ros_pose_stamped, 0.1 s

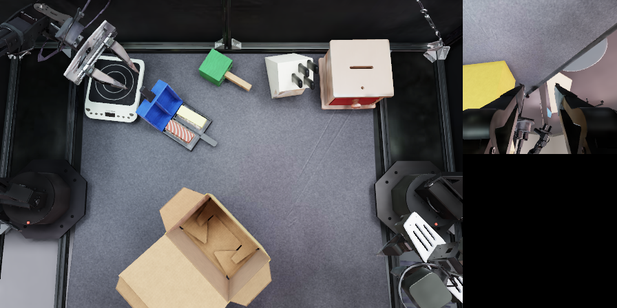R -120 -304 230, -28 38 -88, -81 -58 0, 34. L 274 232 162, -53 -81 -26, 84 -54 -1, 42. Camera -3 -1 857, 14 0 -99, 0 -100 0
right_pose: {position: {x: -0.1199, y: -0.3045, z: 0.2296}, orientation: {x: -0.863, y: 0.442, z: 0.217, w: 0.109}}
right_gripper: {position: 0.0337}
left_pose: {position: {x: 0.2743, y: 0.2321, z: 0.1625}, orientation: {x: 0.694, y: 0.383, z: -0.538, w: 0.288}}
left_gripper: {position: 0.0418}

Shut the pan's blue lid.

right_pose: {position: {x: -0.1199, y: -0.3047, z: 0.2297}, orientation: {x: -0.863, y: 0.443, z: 0.217, w: 0.110}}
left_pose: {position: {x: 0.2695, y: 0.2243, z: 0.1573}, orientation: {x: 0.688, y: 0.371, z: -0.548, w: 0.296}}
left_gripper: {position: 0.0406}
